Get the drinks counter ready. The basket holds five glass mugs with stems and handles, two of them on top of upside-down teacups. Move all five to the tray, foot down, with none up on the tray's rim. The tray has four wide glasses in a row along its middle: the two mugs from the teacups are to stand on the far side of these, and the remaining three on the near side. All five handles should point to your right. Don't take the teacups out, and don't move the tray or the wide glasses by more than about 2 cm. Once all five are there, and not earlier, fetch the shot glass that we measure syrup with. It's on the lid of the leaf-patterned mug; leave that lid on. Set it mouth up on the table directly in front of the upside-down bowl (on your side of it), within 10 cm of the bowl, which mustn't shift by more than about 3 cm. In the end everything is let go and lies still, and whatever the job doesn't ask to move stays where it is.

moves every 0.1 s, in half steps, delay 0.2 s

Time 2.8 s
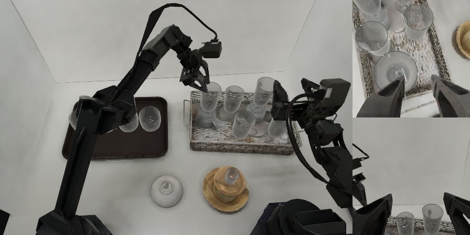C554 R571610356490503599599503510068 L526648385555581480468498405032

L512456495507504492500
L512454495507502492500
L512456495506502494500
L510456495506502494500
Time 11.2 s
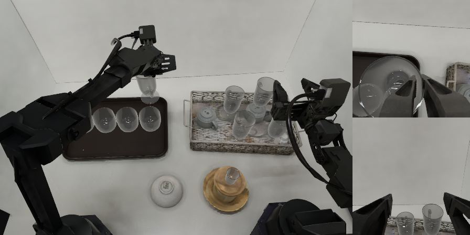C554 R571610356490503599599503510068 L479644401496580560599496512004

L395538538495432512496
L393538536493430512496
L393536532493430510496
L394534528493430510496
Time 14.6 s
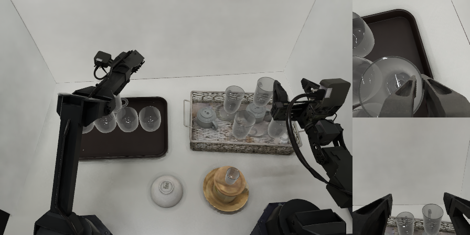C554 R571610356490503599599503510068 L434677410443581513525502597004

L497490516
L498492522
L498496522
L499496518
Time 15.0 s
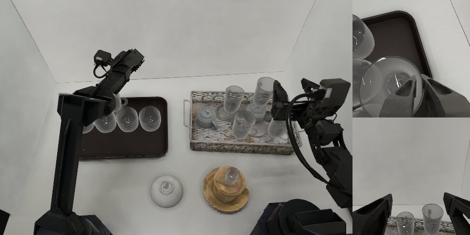C554 R571610356490503599599503510068 L434677411442581513525503597004

L501496512
L501496508
L502498506
L500496506
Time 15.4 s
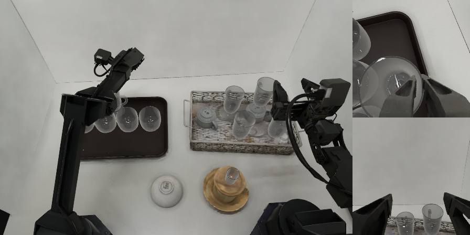C554 R571610356490503599599503510068 L434677413442581513525503597004

L502496506
L502496504
L502494506
L502496506
L502494504
L500496504
hold
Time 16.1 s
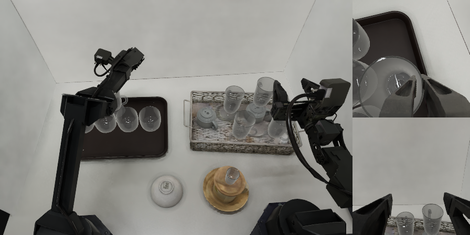C554 R571610356490503599599503510068 L434677414442581513525502597004

hold
hold
hold
L500500500500500500527
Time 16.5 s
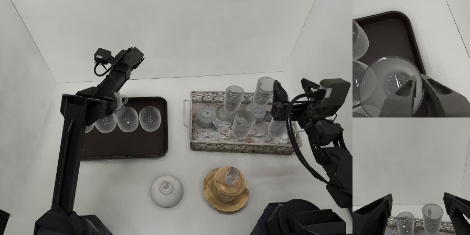C554 R571610356490503599599503510068 L434677414443581513525502597004

L500500500500500500527
L500500498500500500519
L498502498
hold
hold
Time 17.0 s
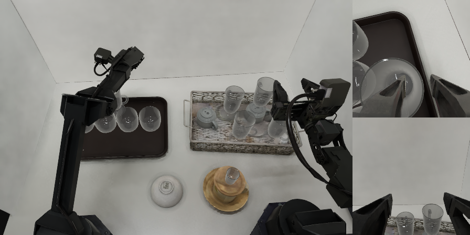C554 R571610356490503599599503510068 L434677414443581514525502597030

hold
L500488498
L500474498
L502452498
L502430502
L520424505506508498500
L538428505506514496500
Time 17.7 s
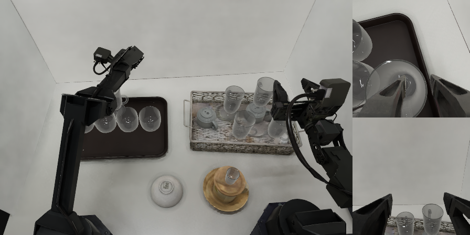C554 R571610356490503599599503510068 L433675413442581511525505597030

L586448502506536494500
L629468496505554492500
L669478493505568492500
L681482489504574494500
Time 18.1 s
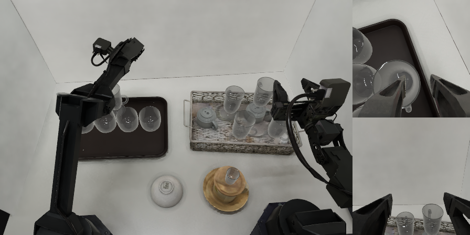C554 R571610356490503599599503510068 L439666414445581519536502593030

L681484489504574494500
L677486489506574494500
L673484489508574497500
L675484487510574497500
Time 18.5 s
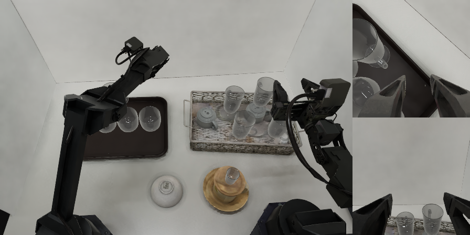C554 R571610356490503599599503510068 L468665414461582541573500569030

L678484485512572497500
L680482483514572497500
L678484483516572499500
L678490485516570499500
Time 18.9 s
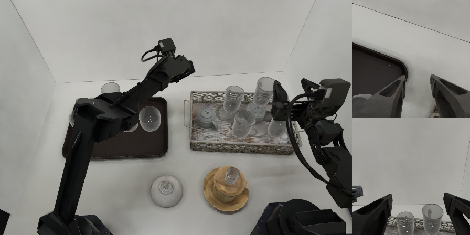C554 R571610356490503599599503510068 L496664413483579558595497531030

L681494487518568499500
L682502485518568499500
L668502484518562499500
L654500483518554497500
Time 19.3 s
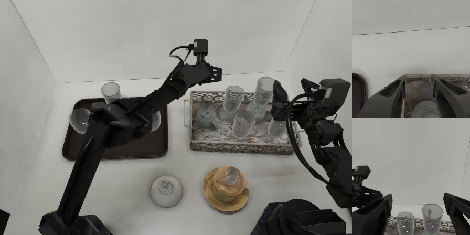C554 R571610356490503599599503510068 L524662412509573568599498488030

L609500486512536497500
L573498487508522495500
L541498491504512496500
L527498494502506496500
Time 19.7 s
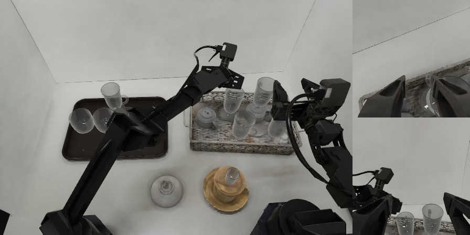C554 R571610356490503599599503510068 L545662410528567569592502461030

L521500494
L519500493
L519500491
L517500491
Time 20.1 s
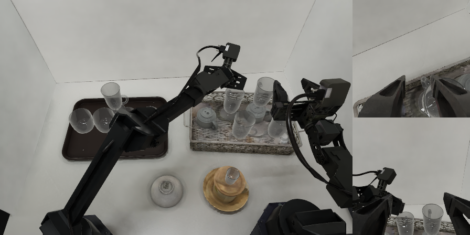C554 R571610356490503599599503510068 L547662411530566569591502458030

L517498491
L513500493
L508502495
hold
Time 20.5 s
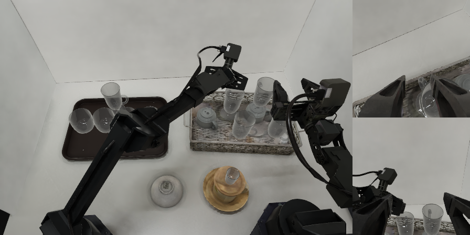C554 R571610356490503599599503510068 L549662410532565569591501458030

hold
hold
L501512490
L502522478
L502534476
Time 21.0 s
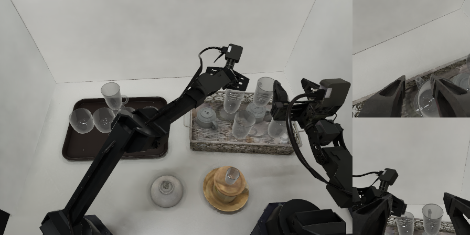C554 R571610356490503599599503510068 L550662409532565569590501457030

L503530482
L501532490
L496546496
L494554496
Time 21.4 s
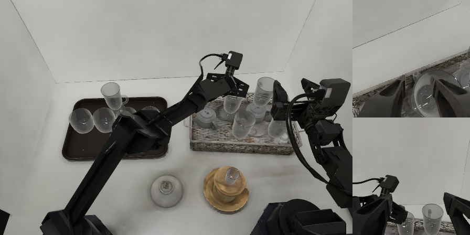C554 R571610356490503599599503510068 L551667407532565569590501457030

L492560495
L492542495
L492526495
L492518495
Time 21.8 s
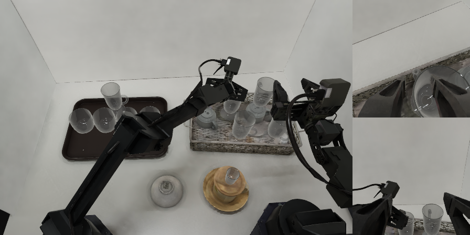C554 R571610356490503599599503510068 L551673407533564570590500457030

L492516495
L492516495
L492516495
L492514495
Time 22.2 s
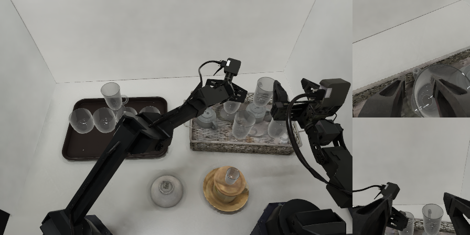C554 R571610356490503599599503510068 L551674407533564570590501457030

L494508498
L496504498
L496504500
L496504500
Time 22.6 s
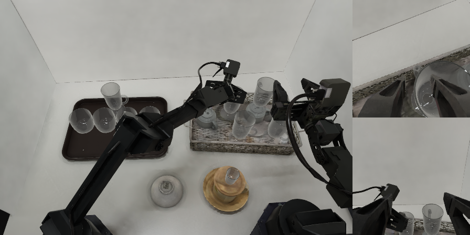C554 R571610356490503599599503510068 L551675407533564569590500457030

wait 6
L500502498500500500470
L500502498500500500470
L498500502500500500484
L498500504500500500492
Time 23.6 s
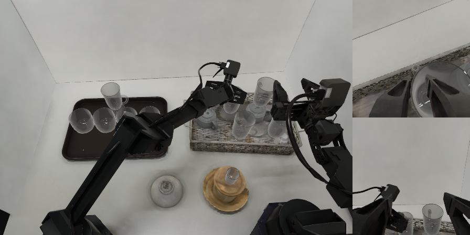C554 R571610356490503599599503510068 L551676406533565569590500457013

L498498504500500500492
L498500504500500500492
L498484504
L496468504
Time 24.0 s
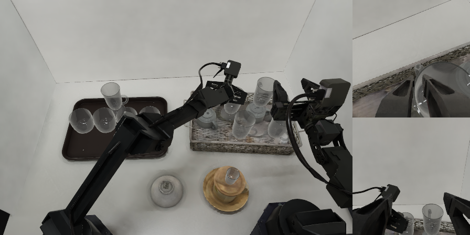C554 R571610356490503599599503510068 L551676406533565569590501456009

L496432504
L500392504
L503356508504498494492
L513324515509498489493
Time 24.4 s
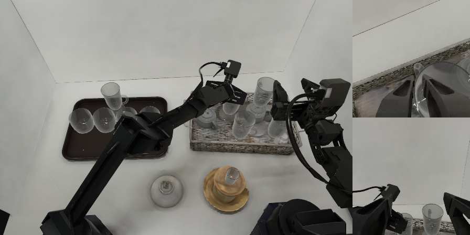C554 R571610356490503599599503510068 L549675404530569566590503456008

L517316519511498483493
L515328517513498483493
L513366513513498483493
L511394513513498485493
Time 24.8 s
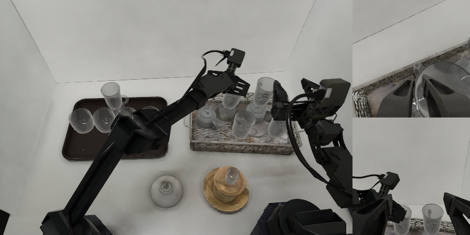C554 R571610356490503599599503510068 L549663404528571564590505456008

L513408513513500485493
L511408513513500485493
L511412513511500485493
L513412513513500485493
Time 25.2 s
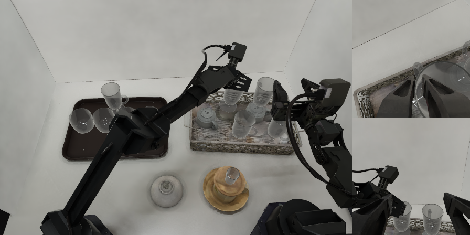C554 R571610356490503599599503510068 L549659404528571564590504456008

L511424511511500487493
L506454506507498492493
L502482504
hold
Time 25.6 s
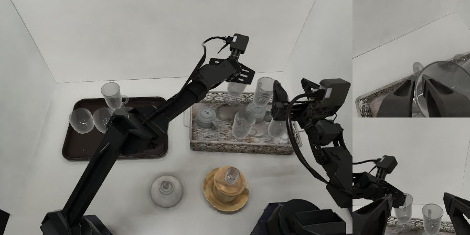C554 R571610356490503599599503510068 L551650406532566568590502456007

hold
hold
hold
hold
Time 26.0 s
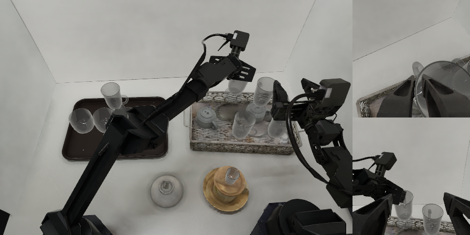C554 R571610356490503599599503510068 L551648406532566568590501457007

L500504498
L500504498
L500504498
L500504498
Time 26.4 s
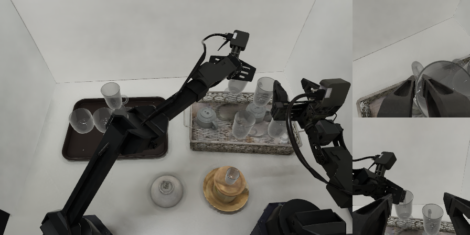C554 R571610356490503599599503510068 L551647406532565569590501457007

L498504500
L500504500
L500504500
L500504500
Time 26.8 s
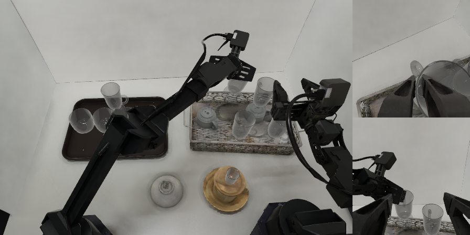C554 R571610356490503599599503510068 L550647406532565569590501457006

L500504500
L500504498
L500504498
L500504498
